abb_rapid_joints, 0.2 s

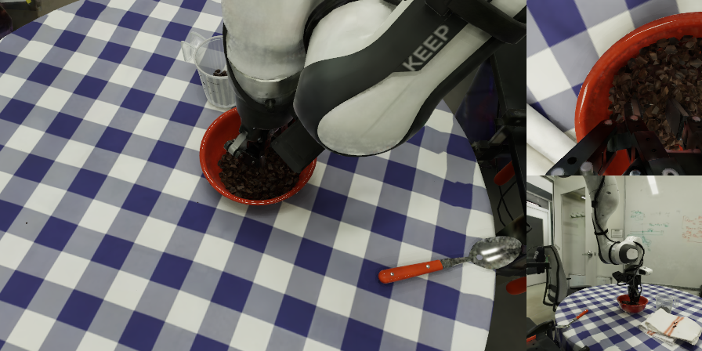R joints 1 34 -4 -122 4 157 34, 566 -34 28, 1 0 -100, 63 78 1, 26. Camera 543 278 564, 4 -46 -89, -100 -8 0
MoveAbsJ [1.3,33.7,-4.5,-122.4,4.0,157.0,33.8], vmax, fine, tool0;
g_MoveTo 26.3;

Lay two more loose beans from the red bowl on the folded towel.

MoveAbsJ [1.4,33.6,-4.8,-122.6,3.7,156.8,33.9], vmax, fine, tool0;
g_MoveTo 0.5;
